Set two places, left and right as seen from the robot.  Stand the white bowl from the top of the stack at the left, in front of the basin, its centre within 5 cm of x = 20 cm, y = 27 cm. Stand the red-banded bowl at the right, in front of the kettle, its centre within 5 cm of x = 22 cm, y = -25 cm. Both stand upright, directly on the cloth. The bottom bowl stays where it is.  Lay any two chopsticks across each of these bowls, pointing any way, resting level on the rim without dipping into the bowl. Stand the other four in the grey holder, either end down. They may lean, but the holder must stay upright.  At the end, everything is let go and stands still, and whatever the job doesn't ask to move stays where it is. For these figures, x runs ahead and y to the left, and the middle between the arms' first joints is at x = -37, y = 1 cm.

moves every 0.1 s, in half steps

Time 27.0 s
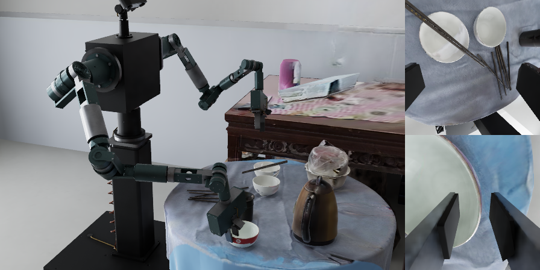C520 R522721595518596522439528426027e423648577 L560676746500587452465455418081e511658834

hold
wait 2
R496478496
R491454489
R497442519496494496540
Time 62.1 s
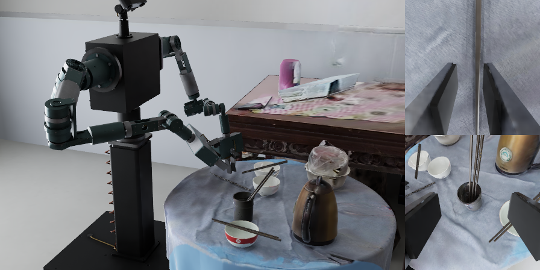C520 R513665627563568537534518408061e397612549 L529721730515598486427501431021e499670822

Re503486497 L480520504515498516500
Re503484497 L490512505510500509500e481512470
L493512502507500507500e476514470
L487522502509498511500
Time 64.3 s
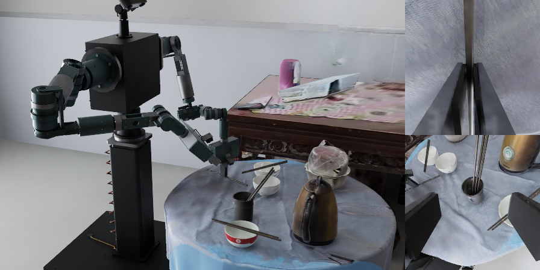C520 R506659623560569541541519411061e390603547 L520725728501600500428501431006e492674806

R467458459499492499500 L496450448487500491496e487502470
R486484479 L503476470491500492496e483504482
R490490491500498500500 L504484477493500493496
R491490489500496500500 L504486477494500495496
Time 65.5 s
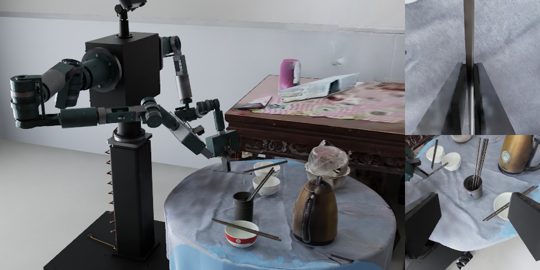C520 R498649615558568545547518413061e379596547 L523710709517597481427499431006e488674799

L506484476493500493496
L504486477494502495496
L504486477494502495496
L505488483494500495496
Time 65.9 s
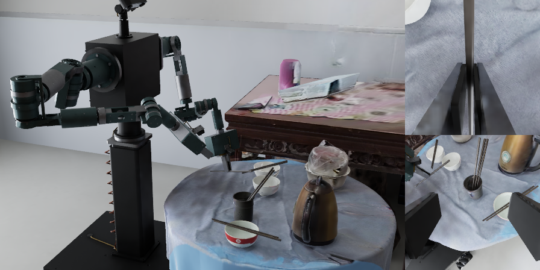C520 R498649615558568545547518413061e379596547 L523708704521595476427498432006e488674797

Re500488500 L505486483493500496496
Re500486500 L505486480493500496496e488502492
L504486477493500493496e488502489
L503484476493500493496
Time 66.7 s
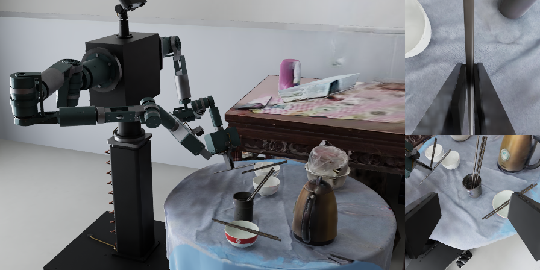C520 R498650614557569545546518413061e378594547 L526701695528589465426497433006e487674795

L505486483494500495496
L506484478493500493496
L504486477493500493496
L504484477491500495496e488502492
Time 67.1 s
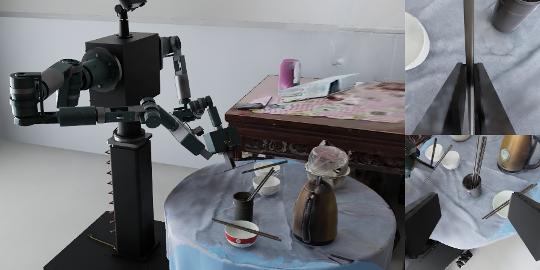C520 R498650614557569545546518413061e378594547 L527697689533585460426497433006e486673794

Re501486501 L504486477491500495496e487502491
Re501486501 L504486477493500493496
L503486479494500495496
L504490487
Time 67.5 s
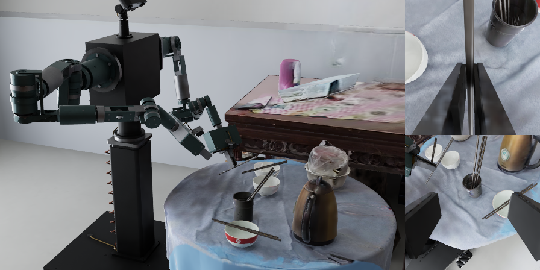C520 R498650614557569545546518413061e378593547 L528694685536582456426496433006e485674792

L504490487496500496496
L505486480493502493496
L504486477493502493496
L506486478493500493496
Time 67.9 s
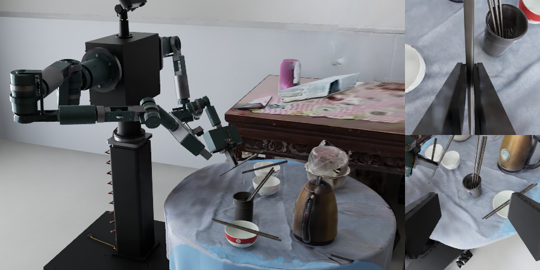C520 R498650614557569545546518413061e378593547 L529692681539578451425496434006e485673792

L504486477491500492496
L504486477491500492496e487504494
L503488481494500495496e487502491
L503488481494500495496
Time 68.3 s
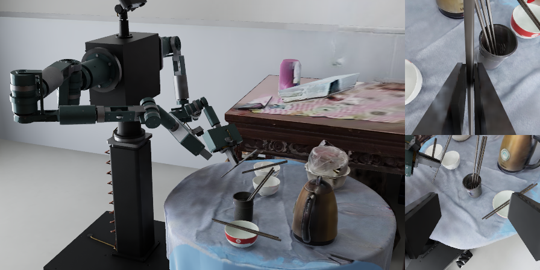C520 R498650614557569545546518413061e378593547 L530688675544572446425496434006e483674790

Re501488501 L506486478493500493496
Re501486501 L504486477493500493496
L503486479493500493496
L503486479490502493496
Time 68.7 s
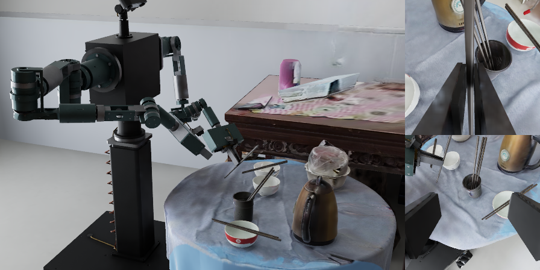C520 R498650614557569545546518413061e378591547 L531685671547567443425496434006e483674790

L504486477490502493496
L504492487496500496496
L503490484496500496496e487502491
L504484477493500493496e487502491
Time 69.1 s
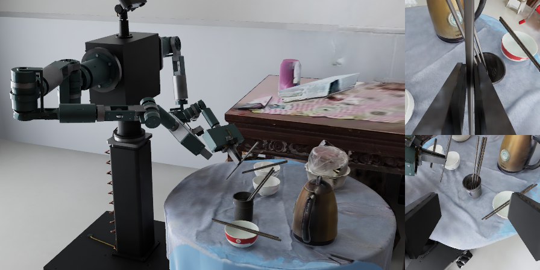C520 R498650614557569545546518413061e378591547 L532682666550560438424495435006e482674789

L503486479491500492496
L504486477491500492496
L504486477493500493496
L503486479493500493496
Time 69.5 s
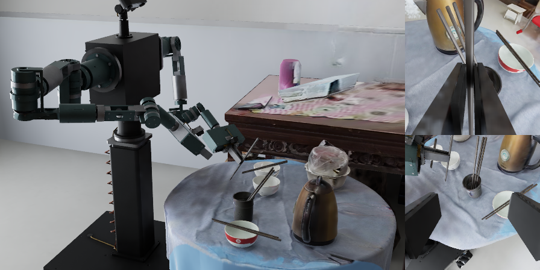C520 R498650614557569545546518413061e378591547 L533679661553553434424496435006e481674787

L502492486494500495496
Re501488501 L504492487494500495496
Re503486500 L505486480493500493496
L504486477493502493496
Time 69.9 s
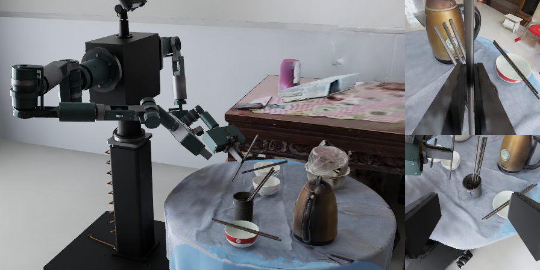C520 R498650614557569545546518413061e378589547 L534676658555548432424496435006e480674787

L504486477491502495496
L506484478491500492496
L506484478491500492496
L502492486496500496496
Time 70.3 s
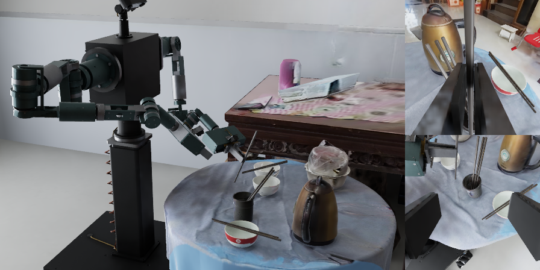C520 R498650614557569545546518413061e378589547 L534673653557539428423496437006e480673785

L504492487496500496496
L505486480493500493496
L505486480493500493496
L505488483494500495496
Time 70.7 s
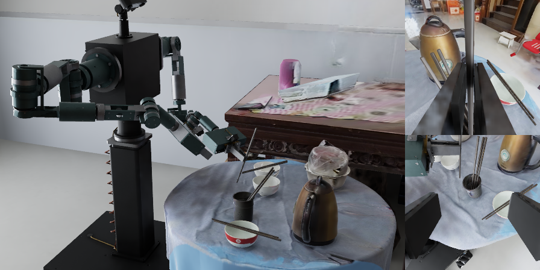C520 R498650614557569545546518413061e378589547 L535670649558533426422496437006e479673783

L503490484494500495496
L503490484493500496496
Re503488500 L504492487496500496496
Re501486501 L502494489496500496496
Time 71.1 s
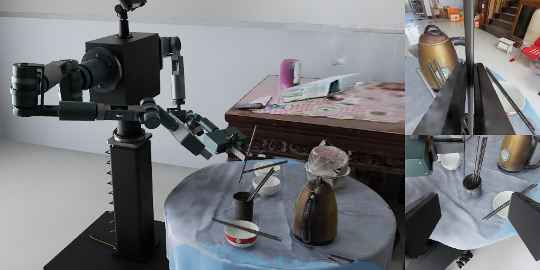C520 R498650615557569545546518413061e379588547 L536668645559527424422496437006e478672782

L504494490
L502494491497500497496
L502492491
L502496491497500497496e514496499
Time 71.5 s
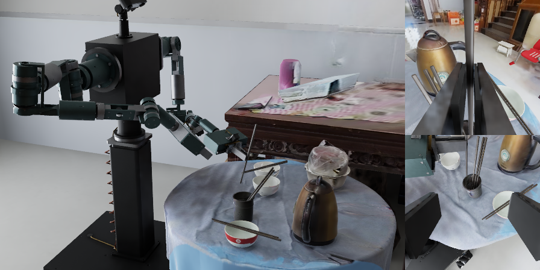C520 R498650614557569545546518413061e379588547 L536667644560525424422496437006e478672781

L501496493e513496501
L503496494498500496496
L503494494
L501496496499500499496
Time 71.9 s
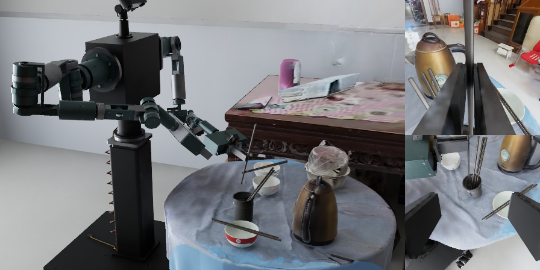C520 R498650614557569545546518413061e379588547 L536667642560523423422496437006e479672780

L501496496
L501498496499500499496
L501496496
L503498497499500499496
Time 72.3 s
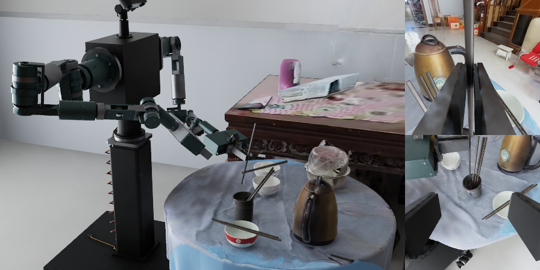C520 R498650614557569545546518413061e379587547 L536666641560521423422496438006e479671780

Re501488501 L503498497
Re501488501 L501498496499500499496e511496502
L501496496e513496501
L501496496
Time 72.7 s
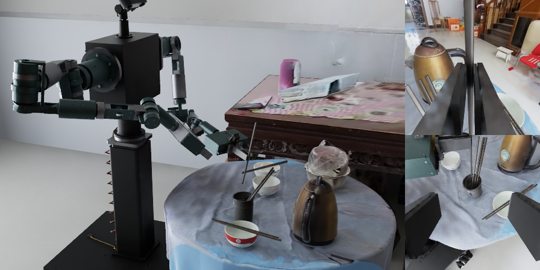C520 R498650615557569545546518413061e379586547 L537665641561520423422495438006e480671779

L501496496499500499496
L503496497
L503498497499500499496
hold
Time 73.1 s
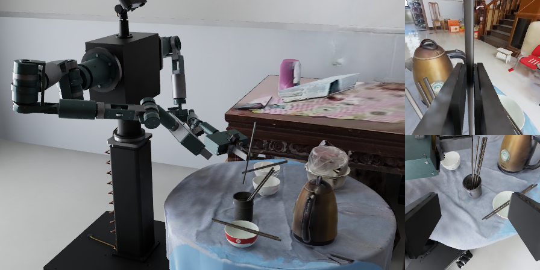C520 R498650614557569545546518413061e379586547 L537665640561518423422495438006e480670779

hold
hold
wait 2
L499512499
L499524499
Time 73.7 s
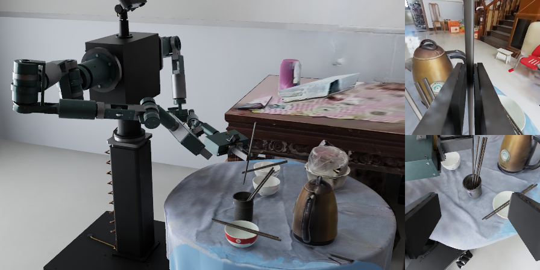C520 R498650614557569545546518413061e379586547 L537665639561518423422496438006e480670779

L500528500
L500528500
L500522500
L500522500
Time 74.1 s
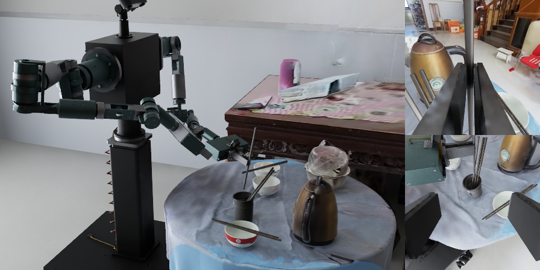C520 R498650614557569545546518413061e379586547 L537670639561517423422496438006e479671779

L499526499
L497530500
L499528501
L500528500
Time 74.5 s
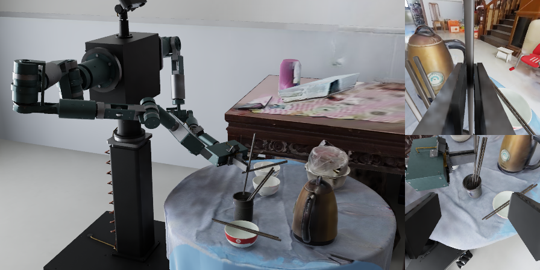C520 R498650614557569545546518413061e379586547 L537676639561517423422496438006e478672780

L499528499
L499528499e509498502
L500520500e510498504
L500520500
